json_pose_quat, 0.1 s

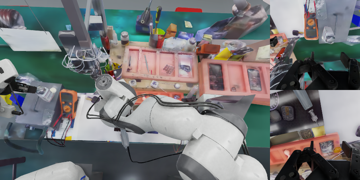R 411 145 105, 11 -4 -99, 24 97 -2, 70. L 355 487 384, 31 -5 -95, 16 99 1, 67. Camera 74 35 1075, 39 0 -92, 4 -100 2
{"right": {"position": [0.411, 0.145, 0.105], "rotation": [0.059, 0.119, 0.991, -0.015], "gripper": 0.070}, "left": {"position": [0.355, 0.487, 0.384], "rotation": [0.156, 0.082, 0.984, -0.010], "gripper": 0.067}}

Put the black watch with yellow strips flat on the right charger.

{"right": {"position": [0.417, 0.225, 0.080], "rotation": [0.094, 0.262, 0.960, -0.032]}, "left": {"gripper": 0.068}}
